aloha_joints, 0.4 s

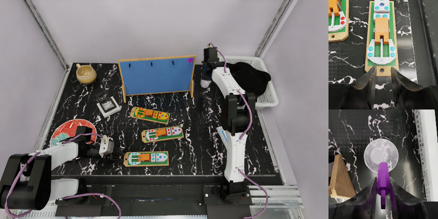R joints 6 133 117 -34 15 8, 580 -279 110, 66 -19 -73, -17 -98 10, 16. L joints -2 75 19 -24 71 78, 155 150 51, 2 -95 -32, -100 -3 1, 22. Camera -124 -21 889, 54 -2 -84, 0 -100 2
[-0.037, 1.311, 0.334, -0.412, 1.238, 1.360, 0.26, 0.111, 2.319, 2.037, -0.585, 0.260, 0.143, 0.20]

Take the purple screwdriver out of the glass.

[-0.037, 1.311, 0.330, -0.412, 1.237, 1.360, 0.26, 0.123, 2.245, 2.187, -0.765, 0.264, 0.153, 0.01]
